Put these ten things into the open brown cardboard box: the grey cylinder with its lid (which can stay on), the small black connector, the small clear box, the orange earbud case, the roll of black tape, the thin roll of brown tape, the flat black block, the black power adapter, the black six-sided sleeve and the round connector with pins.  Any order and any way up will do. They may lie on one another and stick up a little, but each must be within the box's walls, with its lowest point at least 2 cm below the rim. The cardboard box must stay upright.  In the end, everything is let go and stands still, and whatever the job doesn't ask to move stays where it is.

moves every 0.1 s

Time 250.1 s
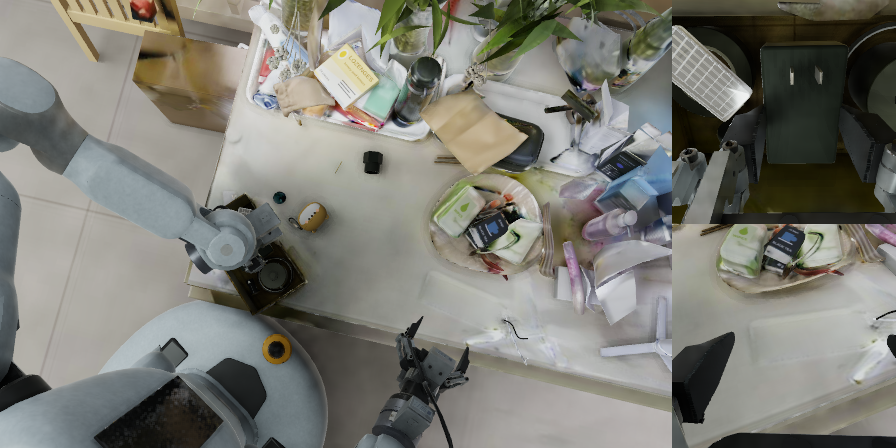C582 R550771239546560565582499443099e459718118 L455796276499600500557501418047e386681316

hold
hold
hold
hold
L500499500500500500514
L500499501500500500508
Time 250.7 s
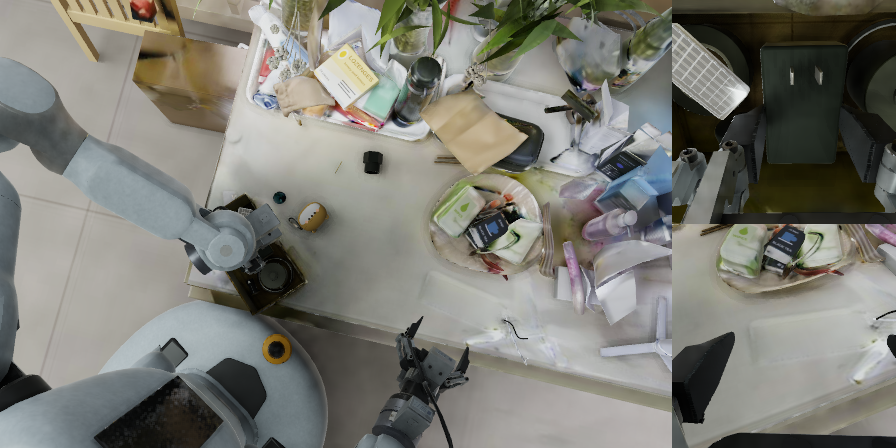C582 R550771239546560565582499443099e459718118 L455796276499600500557500418051e385681316

L500493501500500500506
L500486501
L503469503
L506454504500499500500
L527446516501496499500
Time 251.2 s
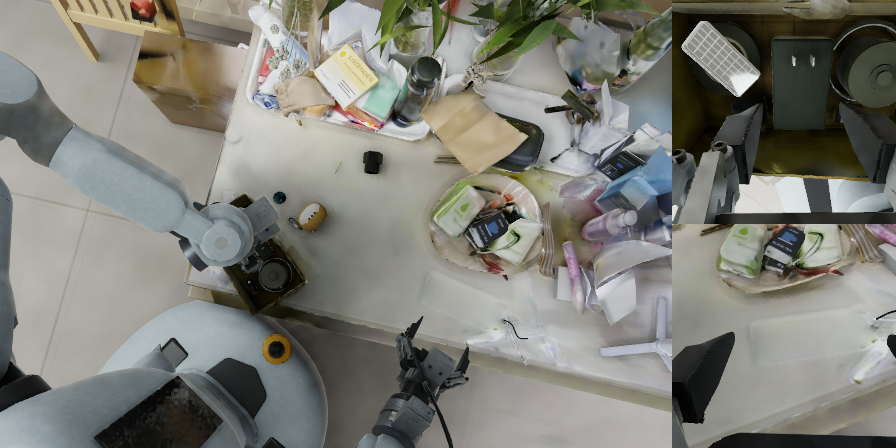C582 R550771239546560565582499443099e459718118 L455783277498600499559501419054e385676318

L543446526501493499500
L559479539502490498500
L563514544502489499500
L552537539500489501500
L544542536501490500500
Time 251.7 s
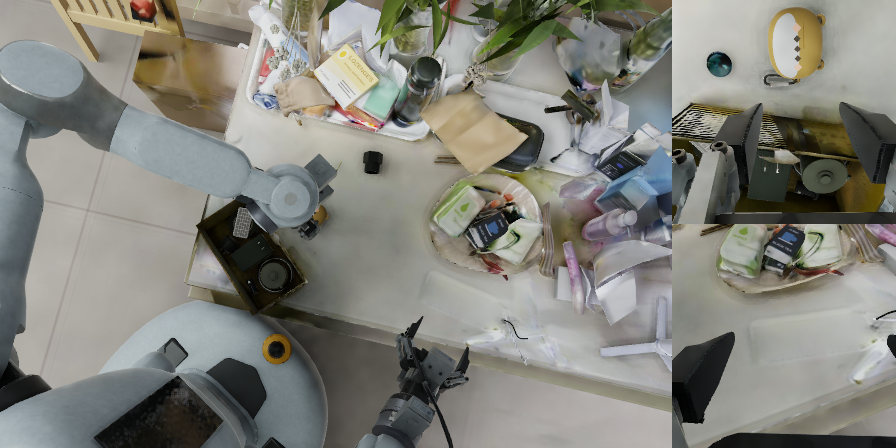C582 R550771239546560565582499443099e459718118 L483782292500600500570500429054e401676319

L522527523501494501500
L506509510
L501500503
hold
hold
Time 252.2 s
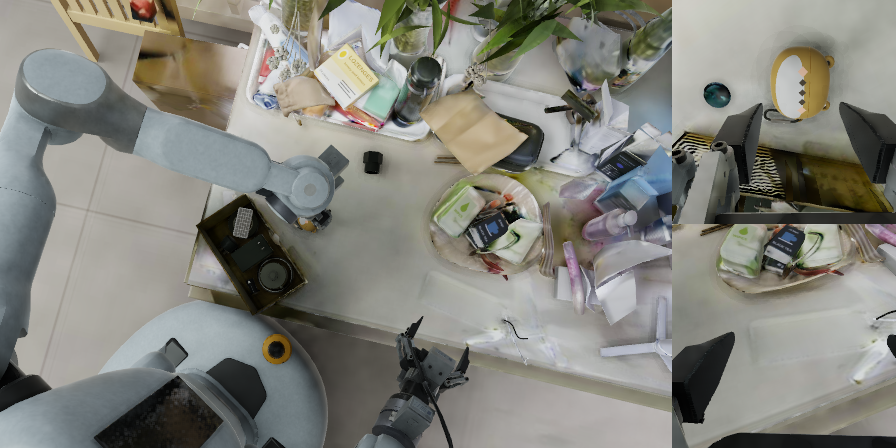C582 R550771239546560565582499443099e459718118 L486787296499600500573501432054e406680318

L501512500500500500517
L501525500500500500517
L499530500500499500512
L497528501
L499521501
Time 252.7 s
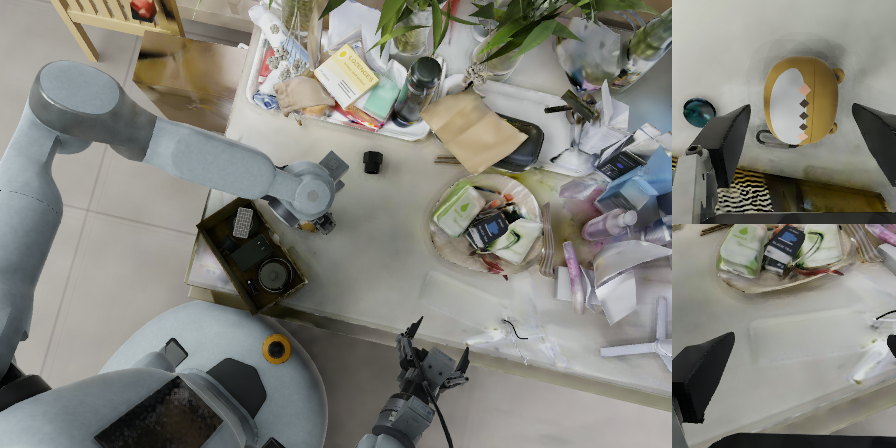C582 R550771239546560565582499443099e459718118 L486798296499600500573500432070e408684316

L499515500
L500508501
L499503501e503497501
Le503496502
hold
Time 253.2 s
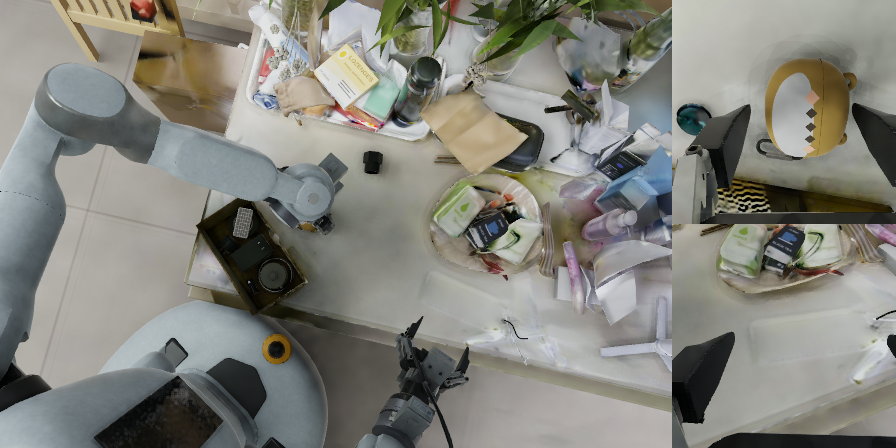C582 R550771239546560565582499443099e459718118 L486801296499600500573501432070e409685316

hold
L501500499500500500460
L501500499500500500460
L500500500500500500460
L500500501500500500460
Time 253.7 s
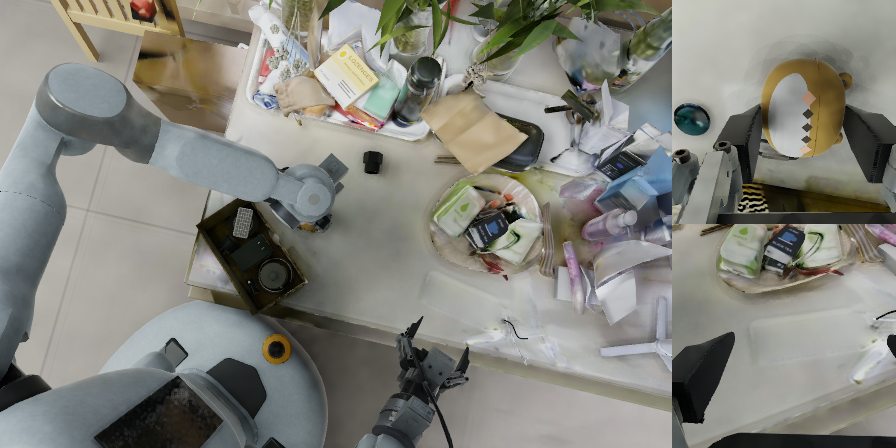C582 R550771239546560565582499443099e459718118 L486801296499600500573501432052e409684316

L500500501500500500460
L500500501500500500460
L500494501
L500487501
L500470501
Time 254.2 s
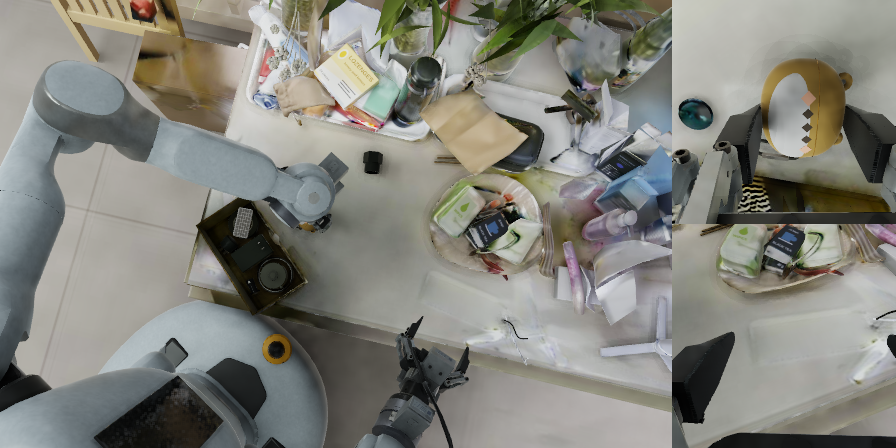C582 R550771239546560565582499443099e459718118 L486797296499600500573501432052e408682317

L501457501
L499445497500502499490
L492441492499503499490
L473458480498508499490
L458476469498511499490
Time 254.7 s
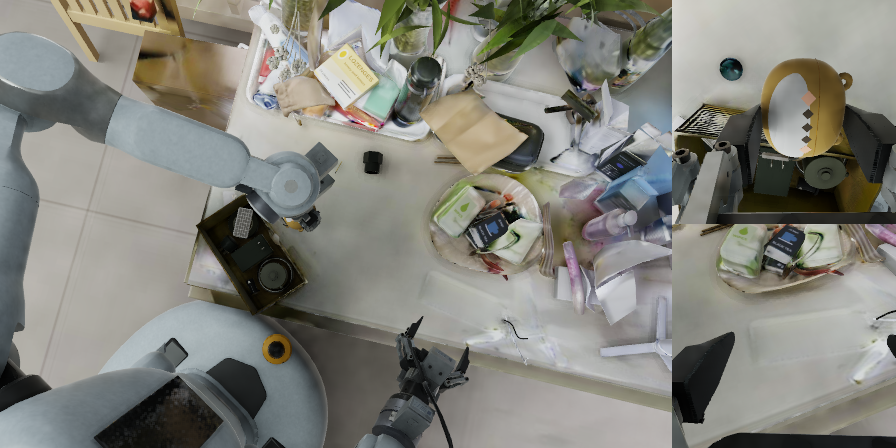C582 R550771239546560565582499443099e459718118 L479775292500600499569499428052e398673320

L443493459497513500490
L441498456496515500490
L446516460496513500490
L455530465497510500490
L472534478498505501490
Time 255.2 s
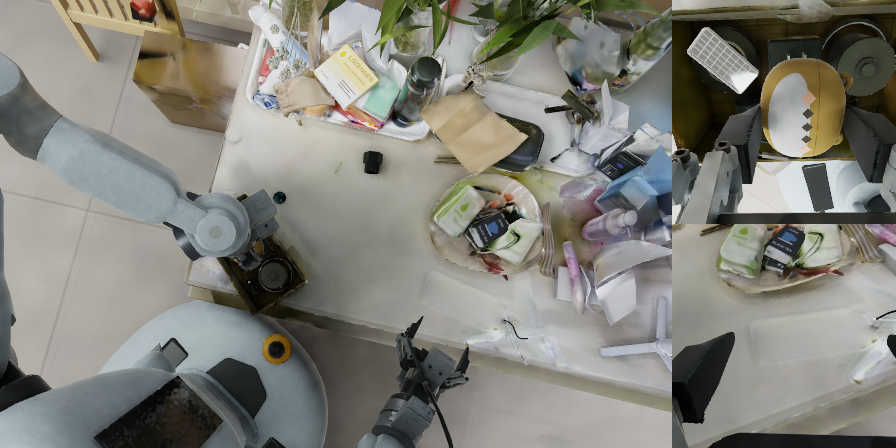C582 R550771239546560565582499443099e459718118 L453782275499600495553496416052e381672318

L489529491
L500521501
L499516501e509501502
L500509500e507497503
L500503502
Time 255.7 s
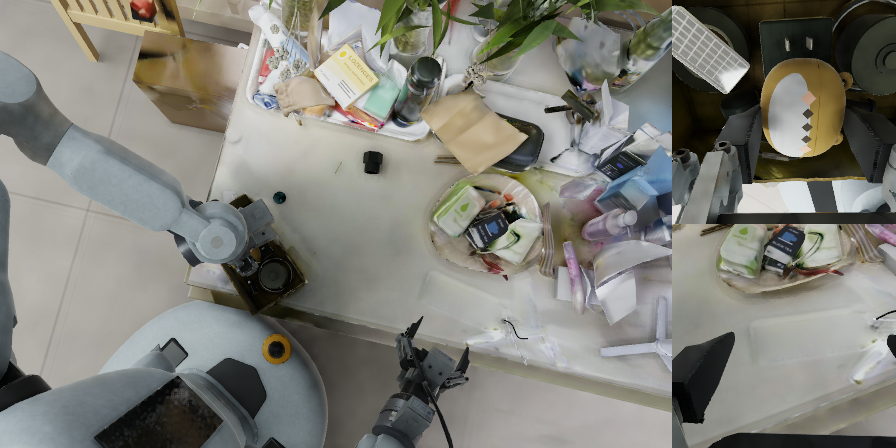C582 R550771239546560565582499443099e459718118 L452790274499600494553496415052e383675318

hold
hold
hold
L500499501500500500514
L500499501500500500508
L500494500500500500506
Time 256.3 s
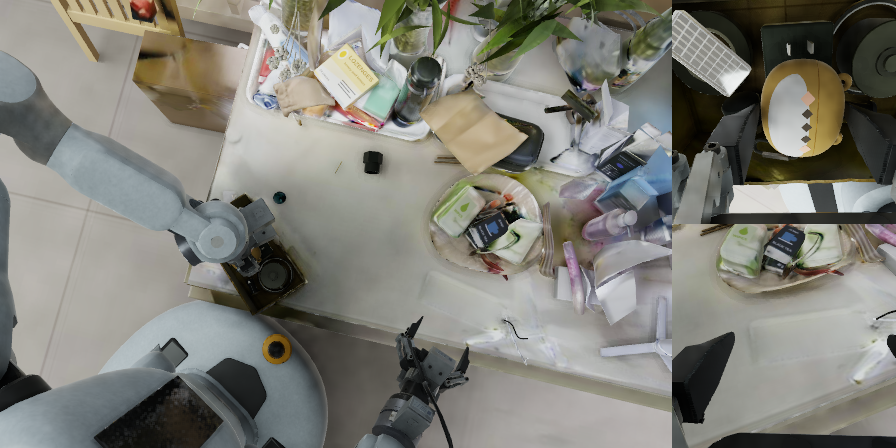C582 R550771239546560565582499443099e459718118 L452789274499600494553496415059e383674318

L499489500
L500475502e497483504
L502464504e495478505
L517469515503494499500
L529480523504489500500
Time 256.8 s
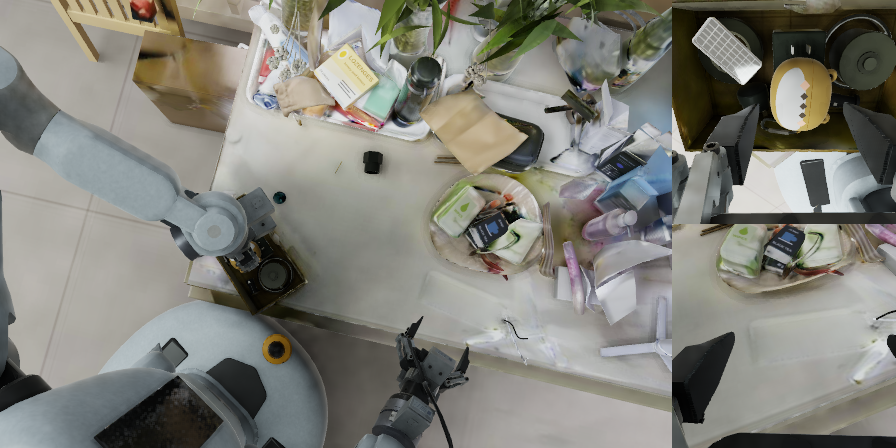C582 R550771239546560565582499443099e459718118 L454778276499600495556497417059e382668320

L545490535507484499500
L551497542508481499500
L553499544508480499500
L553499546508480499500
L553500545508480498500e536513497
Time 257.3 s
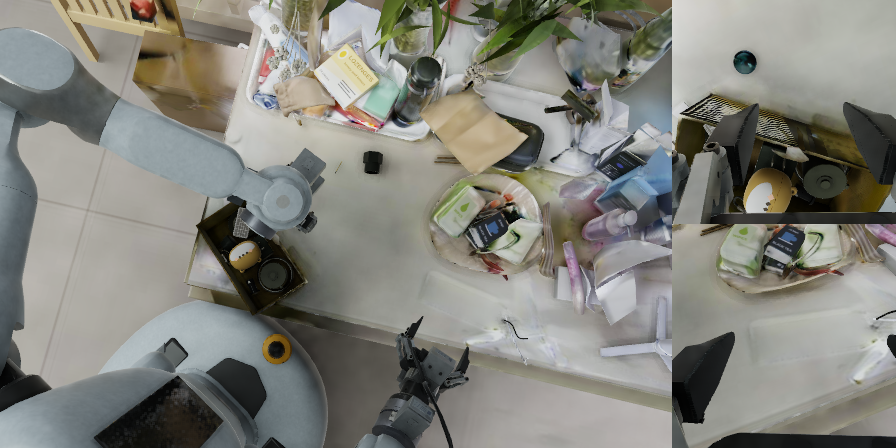C582 R550771239546560565582499443099e459718118 L481776297500600508581505442059e402671321

L552500546508479497500e535515495
L550501544507479497500
L550500544507479497500
L550509543507479496500
L550519544507480495500
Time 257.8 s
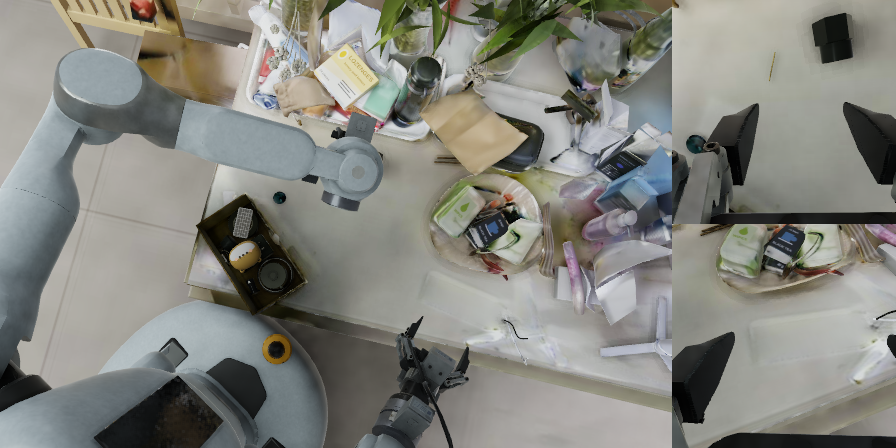C582 R550771239546560565582499443099e459718118 L509778317502598522597503475059e422677316

L540530538506483496500
L530535532505486497500
L513523519502491499500
L501508508500496501500
L499500503
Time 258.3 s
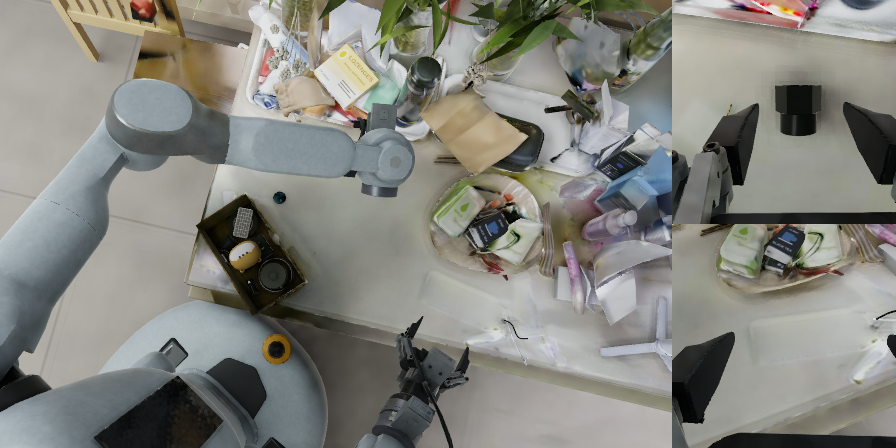C582 R550771239546560565582499443099e459718118 L519788327502596527600501490059e434683310

Le498505499
L501499498e498505499
L500500497
L499501498
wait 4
L500512499
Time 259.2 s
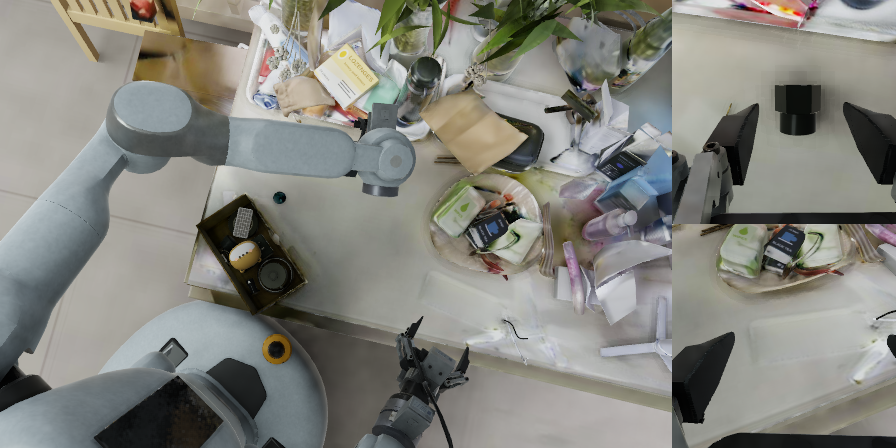C582 R550771239546560565582499443099e459718118 L519788327502596527600501491059e434684309

L500524499
L499529499
L497527501
L498520502
L498515502
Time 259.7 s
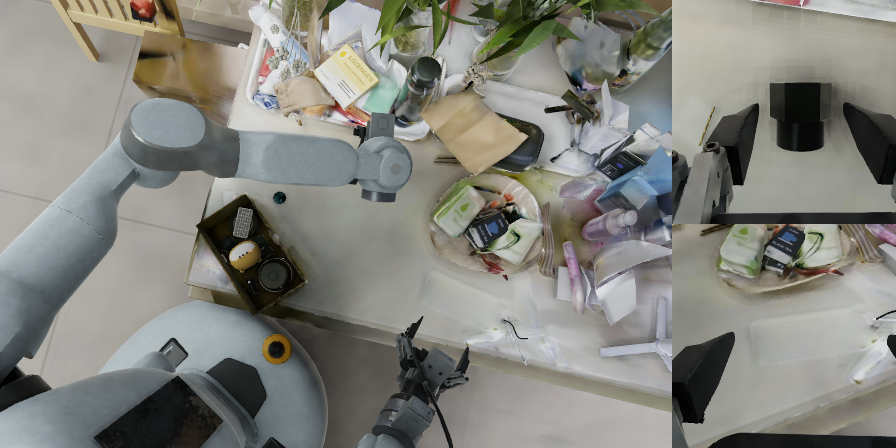C582 R550771239546560565582499443099e459718118 L519799327502596526600501491059e436689305

L499508502
L499504501
hold
hold
hold
L500500500501501500460
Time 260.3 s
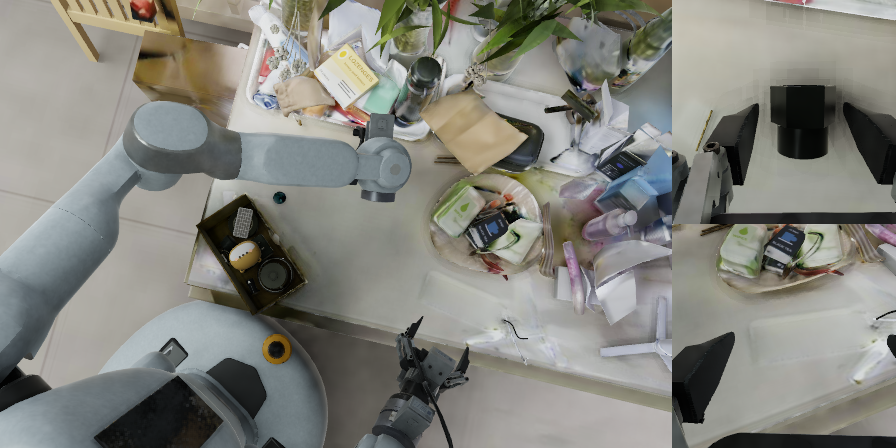C582 R550771239546560565582499443099e459718118 L519801327501596527600501491054e437690304

L500500500501501500460
L501500499500500499460
L500500500500500499460
L500500500500500500460
L499500501500499500460
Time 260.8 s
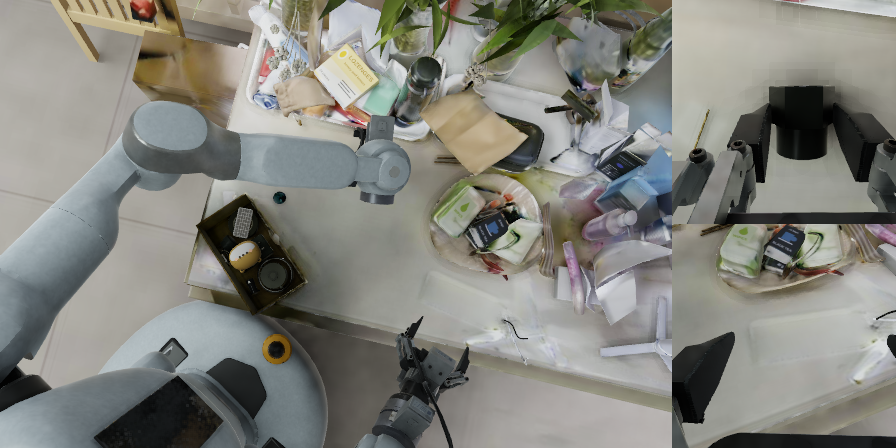C582 R550771239546560565582499443099e459718118 L520801327502596527599501490041e436690305

L498494501
L497489500
L486476494
L475466488
L465459480
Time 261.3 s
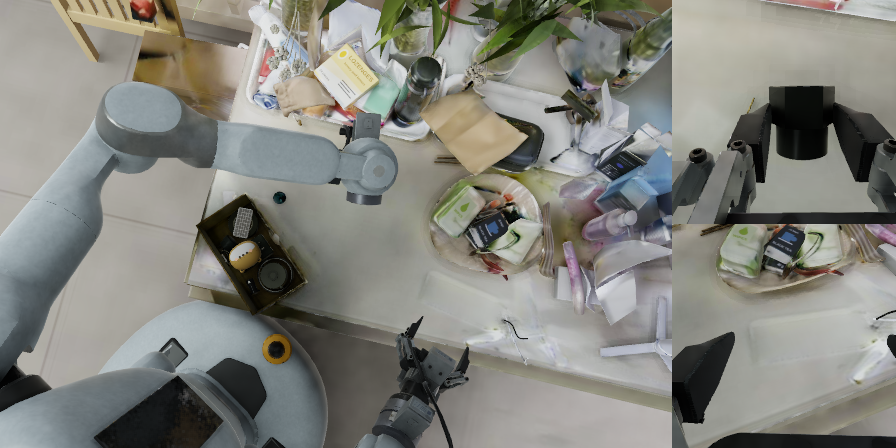C582 R550771239546560565582499443099e459718118 L510791325501596528600502492041e427686311

L463455473
L460453470
L459453471
L454466469
L451478469
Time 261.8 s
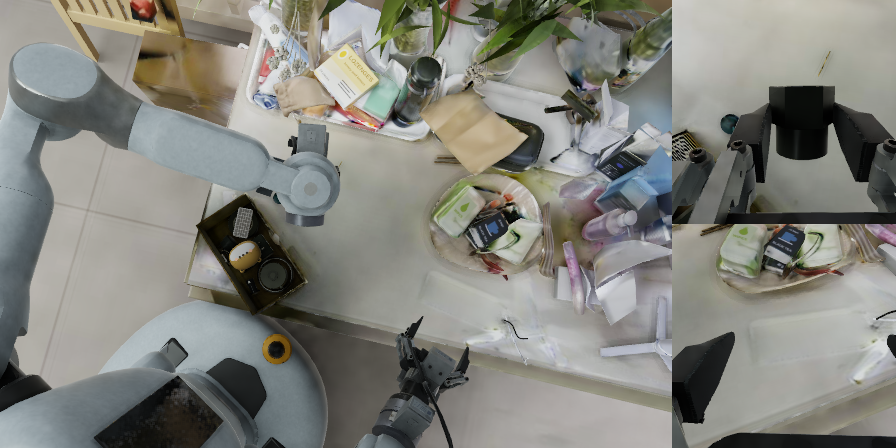C582 R550771239546560565582499443099e459718118 L488772313502596528600501491041e404677319

L445491467
L442497466e458487501
L440500465500502501490e459486499
L443498467
L451509470
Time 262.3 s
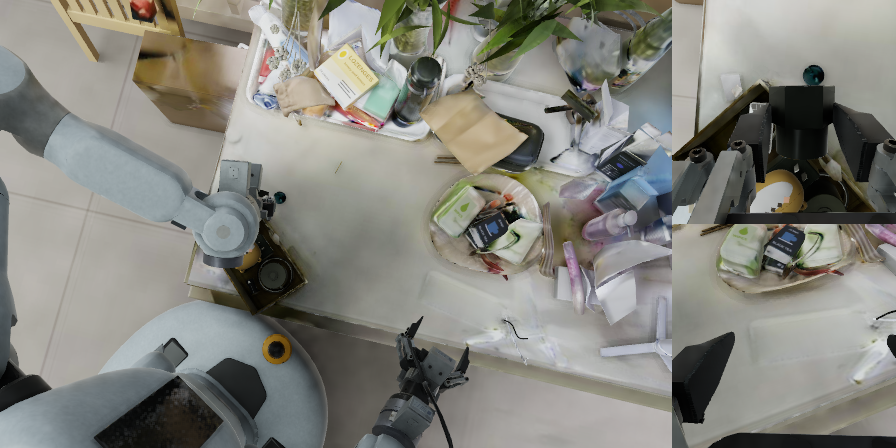C582 R550771239546560565582499443099e459718118 L461771301502596529600501490041e384672319

L456522474
L475534485
L489541494
L499536501
L497528502
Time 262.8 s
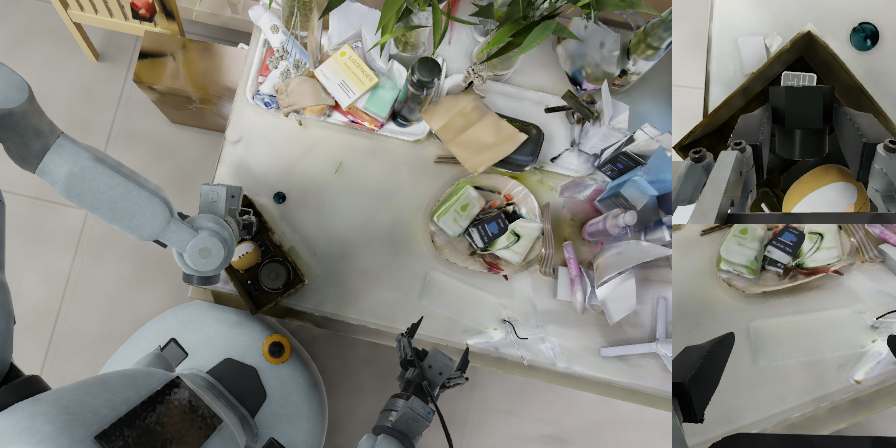C582 R550771239546560565582499443099e459718118 L450788294502596528599501489041e379677316

L499518502
L499513501
L500506501
L500502501
Le497503498
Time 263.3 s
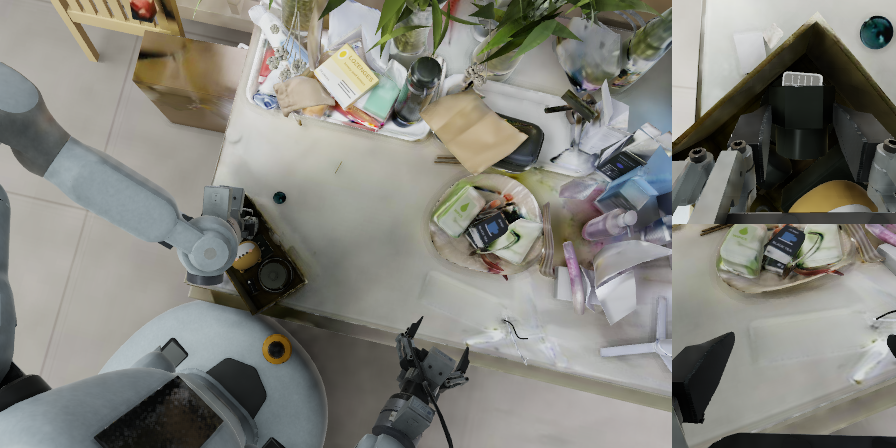C582 R550771239546560565582499443099e459718118 L450792294502596528599501489041e380680316

Le497503498
hold
hold
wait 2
L499499500500499500514
L499499500500499500507
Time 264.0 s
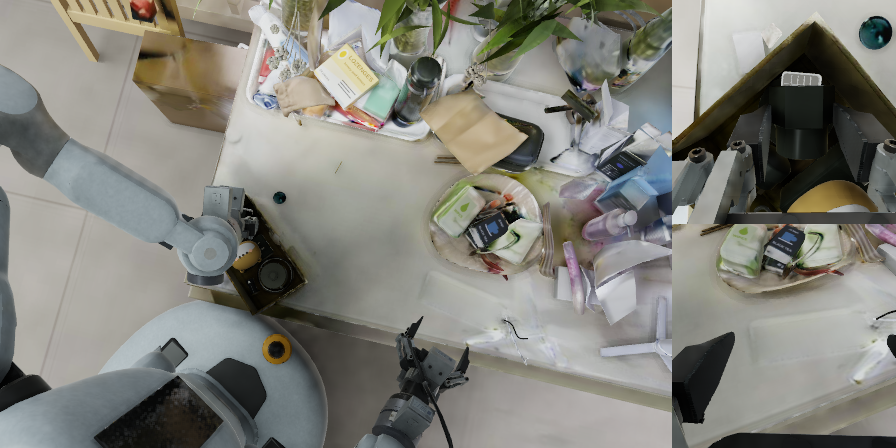C582 R550771239546560565582499443099e459718118 L450792294502596528599501490045e380680315

L500495500500500500506
L500490499
L501480500
L502474499
L503464499
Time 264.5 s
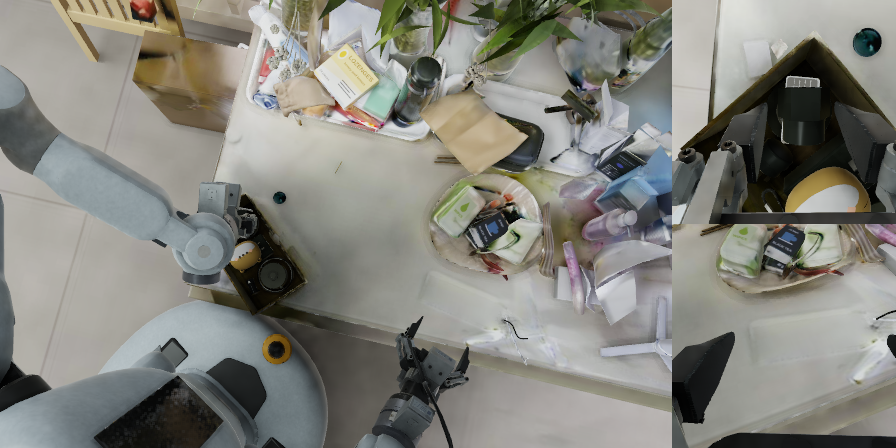C582 R550771239546560565582499443099e459718118 L449786295501596528600502490048e378677316

L502457498
L503459498
L503465497
L502481498
L502493499
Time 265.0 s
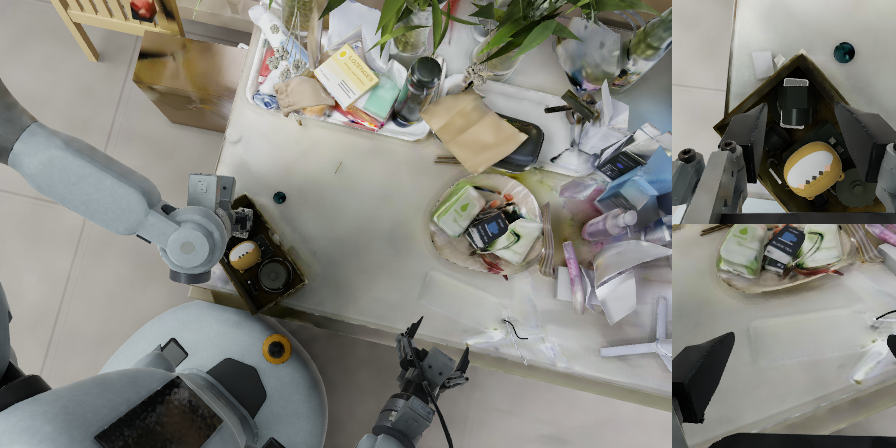C582 R550771239546560565582499443099e459718118 L450769295502596528599501490048e375670317

hold
hold
hold
hold
hold
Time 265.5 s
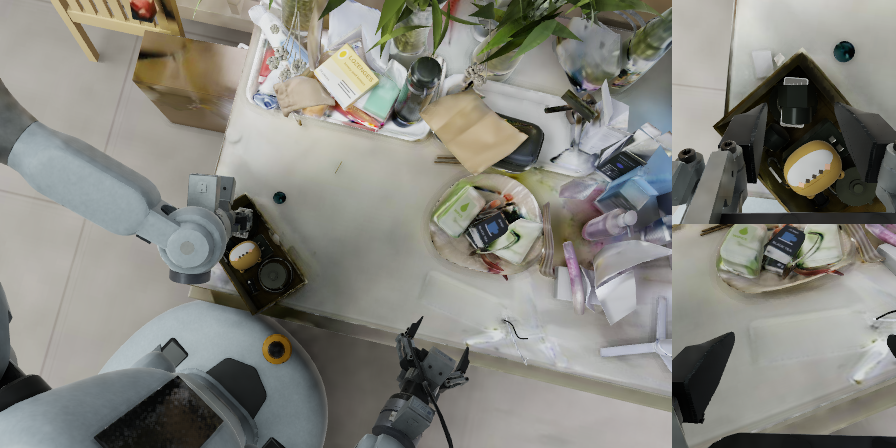C582 R550771239546560565582499443099e459718118 L450769294502596528599501490048e375670317

hold
hold
hold
hold
hold
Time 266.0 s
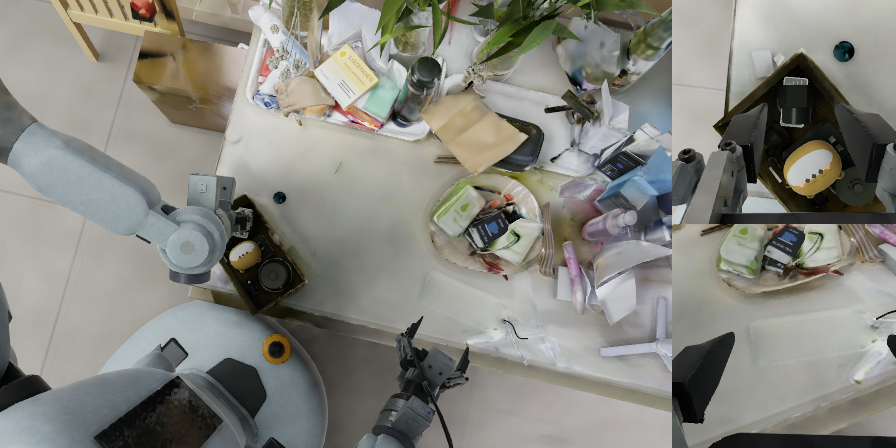C582 R550771239546560565582499443099e459718118 L450769294502596528599501490048e375670317

hold
hold
hold
hold
hold
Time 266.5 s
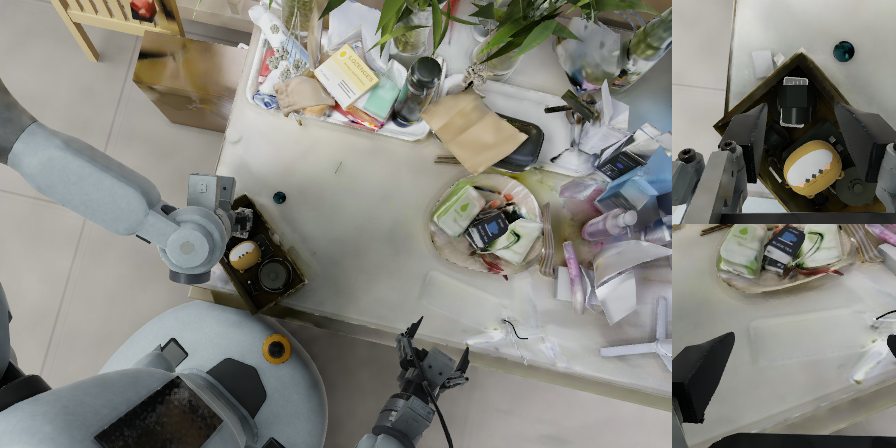C582 R550771239546560565582499443099e459718118 L450769294502596528599501490048e375670317

done
